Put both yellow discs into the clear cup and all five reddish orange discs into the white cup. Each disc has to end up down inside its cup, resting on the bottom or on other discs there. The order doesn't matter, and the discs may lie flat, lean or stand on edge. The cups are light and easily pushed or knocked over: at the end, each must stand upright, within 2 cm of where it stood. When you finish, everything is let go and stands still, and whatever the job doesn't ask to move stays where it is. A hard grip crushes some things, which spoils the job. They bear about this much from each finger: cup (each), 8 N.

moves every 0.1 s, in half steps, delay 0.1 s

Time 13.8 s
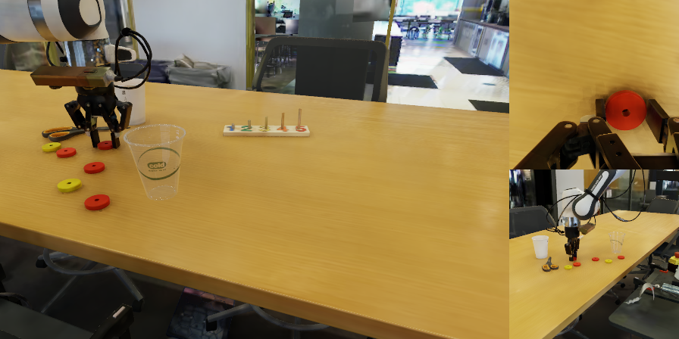C526 R419575432500600500400500508040e419437338

R499484502
R499466502
R500426523
R501386539
R499360566
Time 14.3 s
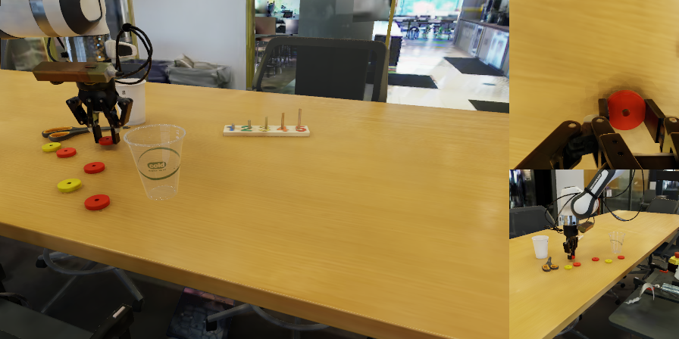C526 R419571435500600501400500508037e419437338

R500350587
R498360604
R498376616
R498400632
R497420646
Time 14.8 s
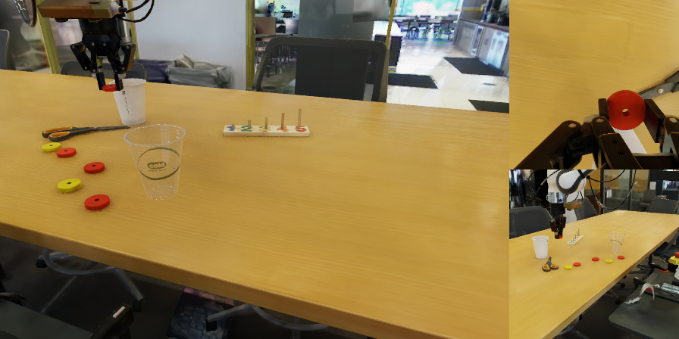C526 R420544452501600502400500509037e419438339

R497466642
R496504633
R494542596
R493560566
R491546535
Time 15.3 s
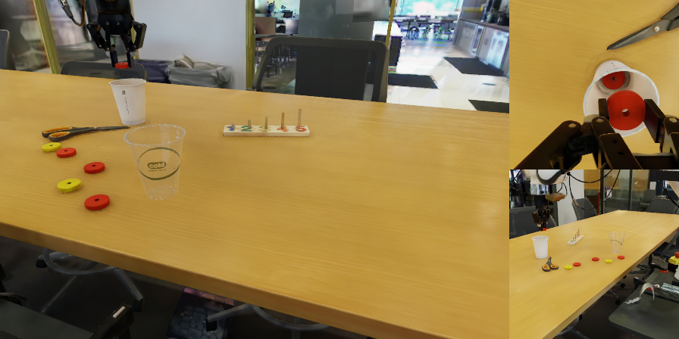C526 R420539474500600501400500509037e419452353

R492520516
R492498505
R492486499
R491486495
R491492495
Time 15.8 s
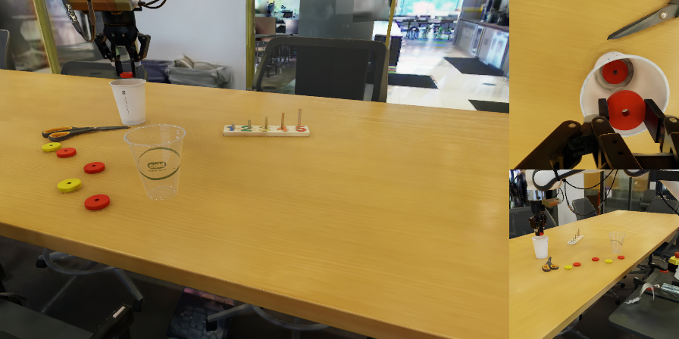C526 R420544477500600501400500509037e419460358

R493500495
R497504497
R499504497
R500504500
hold
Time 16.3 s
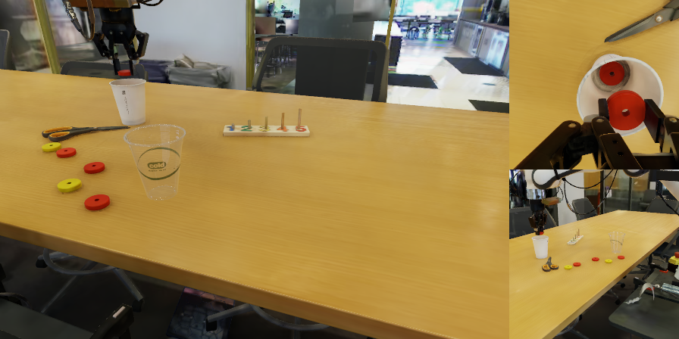C526 R419543477500600499400500509037e419460358

hold
hold
hold
hold
R500516500
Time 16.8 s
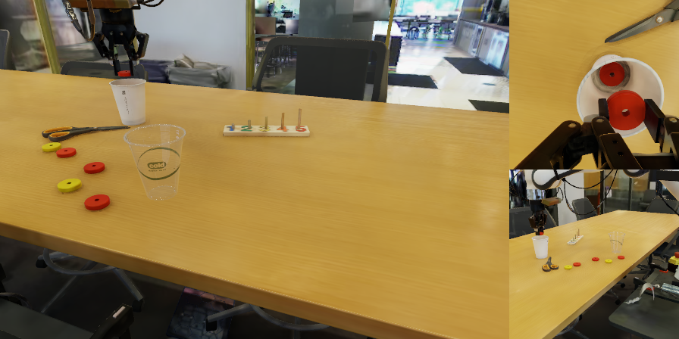C526 R419544477500600499400500508037e419460358

R500532500
R500556500
R501574503
R502570501
R502558501
R503534499
